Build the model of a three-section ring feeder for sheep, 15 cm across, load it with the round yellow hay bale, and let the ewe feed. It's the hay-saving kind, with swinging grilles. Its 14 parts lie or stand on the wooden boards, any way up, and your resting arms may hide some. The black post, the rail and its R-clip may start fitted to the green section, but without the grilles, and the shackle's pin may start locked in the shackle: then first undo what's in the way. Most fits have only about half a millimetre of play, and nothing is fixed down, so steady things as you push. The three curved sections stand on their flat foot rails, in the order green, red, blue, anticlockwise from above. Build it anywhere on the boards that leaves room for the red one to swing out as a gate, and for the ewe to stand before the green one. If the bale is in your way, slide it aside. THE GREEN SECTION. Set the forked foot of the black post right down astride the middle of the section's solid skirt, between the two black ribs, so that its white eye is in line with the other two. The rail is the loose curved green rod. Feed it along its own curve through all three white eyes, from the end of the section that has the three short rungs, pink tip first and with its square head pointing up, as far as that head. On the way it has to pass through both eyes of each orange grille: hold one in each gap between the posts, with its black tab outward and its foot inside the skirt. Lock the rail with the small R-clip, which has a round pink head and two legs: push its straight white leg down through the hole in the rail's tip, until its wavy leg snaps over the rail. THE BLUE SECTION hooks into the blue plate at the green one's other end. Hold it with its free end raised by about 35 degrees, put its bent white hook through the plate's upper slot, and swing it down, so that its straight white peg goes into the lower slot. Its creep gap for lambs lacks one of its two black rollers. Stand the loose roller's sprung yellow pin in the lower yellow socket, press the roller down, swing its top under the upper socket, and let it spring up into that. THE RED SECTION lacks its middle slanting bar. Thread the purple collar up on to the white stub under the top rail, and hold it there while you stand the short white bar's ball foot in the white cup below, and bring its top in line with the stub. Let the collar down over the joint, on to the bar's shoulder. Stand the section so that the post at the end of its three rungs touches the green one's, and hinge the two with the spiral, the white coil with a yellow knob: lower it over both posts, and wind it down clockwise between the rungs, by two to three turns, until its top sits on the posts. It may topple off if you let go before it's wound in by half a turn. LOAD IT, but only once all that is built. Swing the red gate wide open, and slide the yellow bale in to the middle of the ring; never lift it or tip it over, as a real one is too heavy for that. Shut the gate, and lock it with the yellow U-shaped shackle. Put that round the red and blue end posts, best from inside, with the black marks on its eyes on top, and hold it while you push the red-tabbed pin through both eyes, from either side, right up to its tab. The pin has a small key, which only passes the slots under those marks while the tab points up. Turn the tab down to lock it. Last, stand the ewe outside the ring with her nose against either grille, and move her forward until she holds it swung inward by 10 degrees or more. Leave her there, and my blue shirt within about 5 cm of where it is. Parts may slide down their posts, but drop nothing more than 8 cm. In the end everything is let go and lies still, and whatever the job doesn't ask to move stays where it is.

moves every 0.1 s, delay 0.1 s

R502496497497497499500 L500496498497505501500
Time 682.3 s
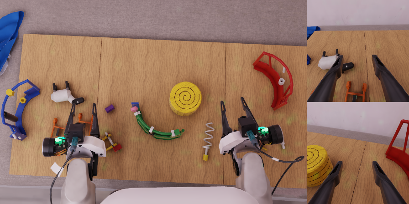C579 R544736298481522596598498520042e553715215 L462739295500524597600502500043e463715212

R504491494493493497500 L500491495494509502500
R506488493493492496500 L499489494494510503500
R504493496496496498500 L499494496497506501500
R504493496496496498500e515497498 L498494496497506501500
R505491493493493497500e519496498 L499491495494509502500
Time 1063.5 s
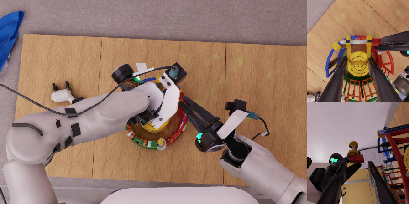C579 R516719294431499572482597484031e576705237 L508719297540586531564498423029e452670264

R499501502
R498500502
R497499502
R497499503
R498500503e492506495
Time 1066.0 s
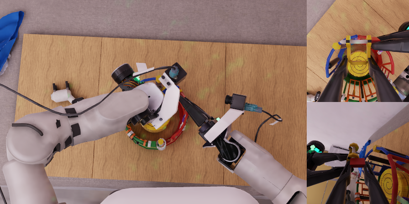C579 R515719297432505573531592522018e574706238 L508719297540586531564498423029e453670264

R501501500512500484490
R501501500511500485490
R501501500511500485490
R501501500511500484490
R501501500511499484490
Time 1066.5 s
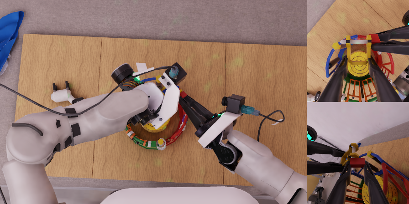C579 R515719297434506575554573542018e575704239 L508719297540586531564498423029e452670264

R501501500511499485490
R501501500512500485490
R501501500512500485490
R501501500511500484490
R501501500511500484490
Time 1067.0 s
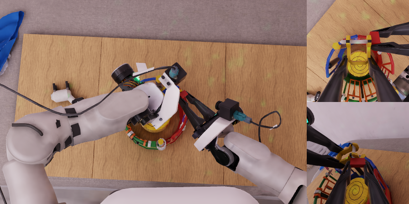C579 R515718297435507576570545555018e576702241 L508719297540586531564498423029e452670264

R501501500511500485490
R501501500511500485490
R501501501511500484490
R501501501511500484490
R501501500511500484490
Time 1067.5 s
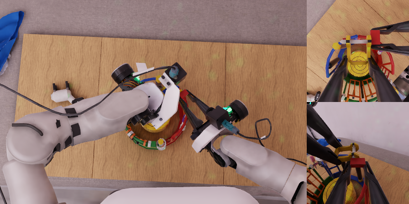C579 R515718297437507578578511562018e577700244 L508719297540586531564498423029e452670264

R502501500511500484490
R502501500511500485490
R501501501511500485490
R501501501511500484490
R501501501511500484490
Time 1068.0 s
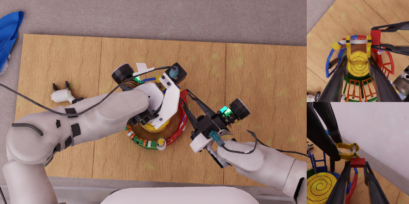C579 R515717297439506579576476561018e577698246 L508719297540586531564498423029e453670264

R502501501511501484490e500501499
R502501501511501485490e500502497
R502502500511501486490
R501502501511501485490
R501501501511501484490
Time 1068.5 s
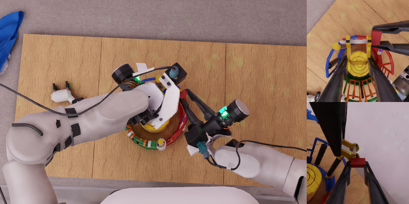C579 R515717297440504580565444551018e577697247 L508719297540586531564498423029e453670264

R502501501511501484490e500502497
R502501501511501484490e500505495
R502501501511501485490
R502501501511501485490
R502501501511501485490
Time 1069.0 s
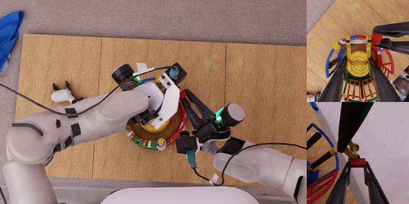C579 R515716296441502581545418535018e577698247 L508719297540586531564498423029e453670264

R501501501511501485490e499503497
R501501501512501484490e499504496
R502501501511502485490
R502501501511501485490
R501501501511501485490
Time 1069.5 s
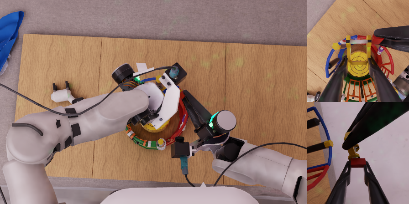C579 R514716296441500581521403515018e577698247 L508719297540586531564498423029e453670264

R501501501512501484490
R501501502512501484490
R502501502507501491490
R502501502502501498490
R502501502
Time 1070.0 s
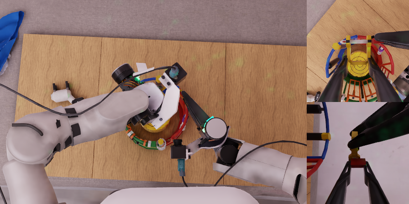C579 R514716296441498581500400498018e576697248 L508719297540586531564498423029e453670264

R502501502
R502501502
R502501502
R502501502
R502501502
R502501501
R502501501
R502501502
R502501502
R502501501
R502500500498501500490
R502500499497501502490
R503500499
R503500498
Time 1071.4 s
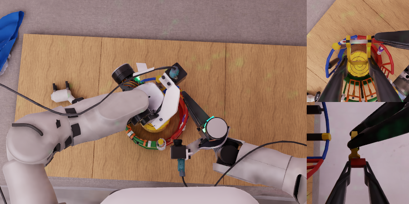C579 R514716296441499581502400500018e577697248 L508719297540586531564498423029e453670264

R503500498
R503500498
R503500498
R502500499
R503500498
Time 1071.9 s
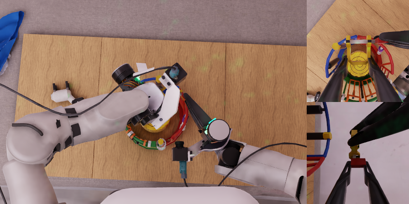C579 R515716295441499581502400500018e578697248 L508719297540586531564498423029e453670264

R503500497
R503500498
hold
hold
hold
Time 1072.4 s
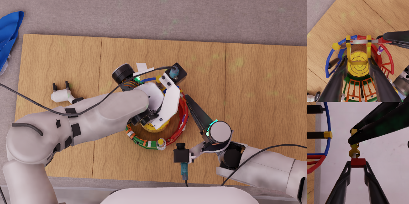C579 R516716294441499581502400500018e578696247 L508719297540586531564498423029e453670264

hold
R503500497
R505500495
R506500494
R506500494500501500490
R504500496
R503500497
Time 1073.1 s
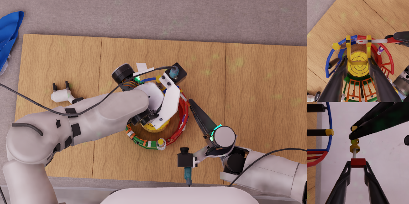C579 R518716292442499581502400500018e580696246 L508719297540586531564498423029e453670264

R503500496
R503500496
R503500496
R503500496
R503500496
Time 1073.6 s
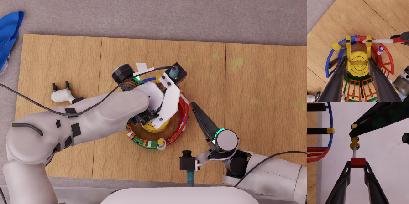C579 R519716290442499581502400500018e582696244 L508719297540586531564498423029e453670264

R502500497
R502500497
R503500497
R503500497
R502499497
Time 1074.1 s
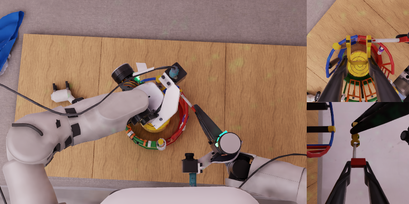C579 R521717289442499582502400500018e583695244 L508719297540586531564498423029e453670264

R501499496
R500499496
R500499496
R500499496
R500499496e502503494
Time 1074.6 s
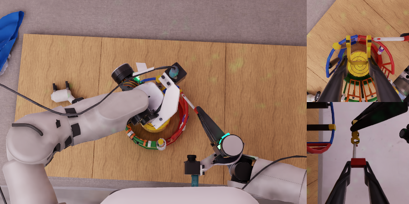C579 R522716288443499582501400500018e583695243 L508719297540586531564498423029e452670264

R501499496e502503493
R501499496
R500499496
R500499497
R499499498
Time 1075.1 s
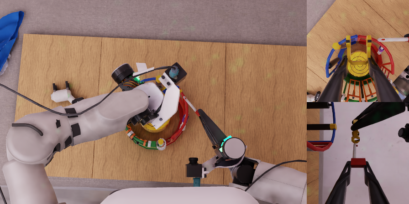C579 R523717287443499582501400500018e584695241 L508719297540586531564498423029e452670264

R498499499
R498499499
R498499499
R499499499
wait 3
R503503503 L499505499501499500490
R507507506 L497510497501498500490
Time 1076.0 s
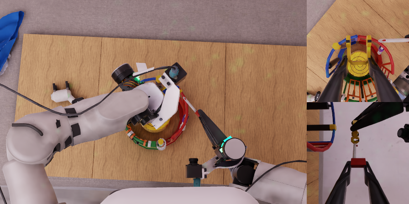C579 R522716286442499581502400500018e584695241 L508719297540586532564499423029e452671264

R510509509500499499490 L496513496501497500490
R510509509 L497512497501497500490
R509510508500499499490 L497512497
R507512506 L498513498501499500490
R507512506500499500490 L498513499
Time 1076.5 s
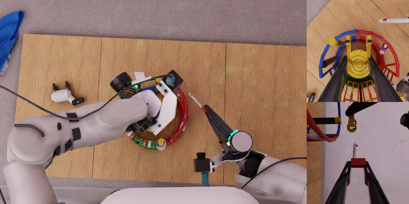C579 R526721290440499580502400500018e584695241 L507725295539585535567500426029e452674264

R506510505 L499511499500499500490
R503510503e496509493 L499510499
R501511501e495511492 L499511500
R502512501 L500510500
R501509501 L500509500
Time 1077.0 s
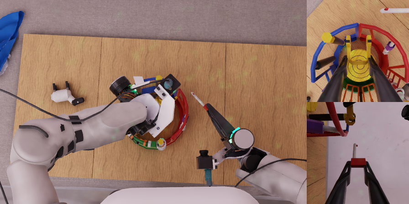C579 R528726291439499579502400500018e582698239 L506730295539585536568500426029e452677263

R501508501 L500508500
R501507500 L500506500
R500506500e496508493 L501505500
R500507500e495509491 L501505500
R502507500 L501505501
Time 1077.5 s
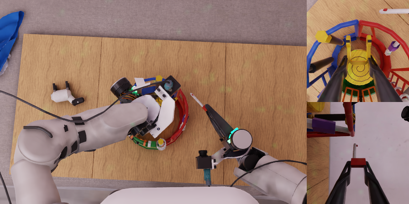C579 R528730291439499579502400500018e580701238 L507734295539585536568500426029e454679263

R501506500 L500504501
R501505501 L500504501
R501505501 L501504500
R501505500 L501503500
R500505500e496507492 L500503501
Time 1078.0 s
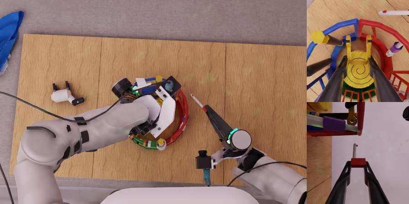C579 R528732291439499579502400500018e579703237 L507735295539585535568500426029e454680263

R500505500e495507491 L500503501
R502503500 L500502500
R501503500 L501502500
R500503500 L501503501
R500504500 L502503501
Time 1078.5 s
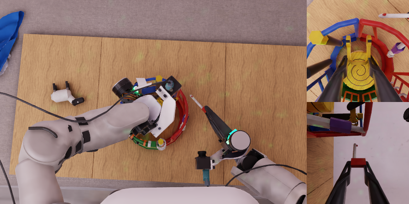C579 R528733291439499579502400500018e577705235 L507736296539585536568500426029e455681263

R500504500 L502503501
R500504500e495506492 L502503502
R500504499e494507491 L501503502
R502505499 L501503501
R501504500 L501503501
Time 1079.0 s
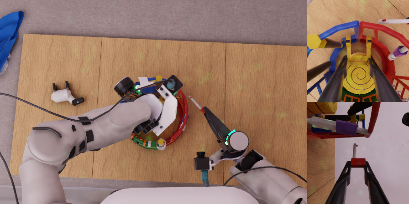C579 R527735291439499579502400500018e576707233 L508738297539585536568500426029e457682263

R501502501 L501502501
hold
hold
hold
L502500501
L504500503499499500490
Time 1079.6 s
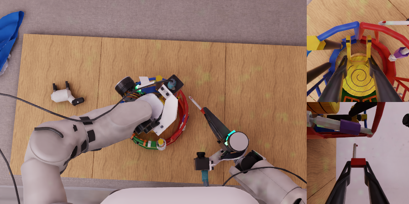C579 R527736291439499579502400501018e575707233 L508738297539585536568500426029e457682263

L503500502
L502500502
L503500503
L504500503
L503499502
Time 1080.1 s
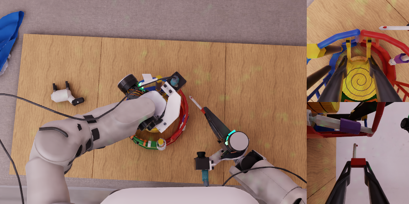C579 R527736291439499580502400500018e575707233 L510738298538585535568500427029e459682263

L503499502
L503499503
L503500503
L502500502
L503499502
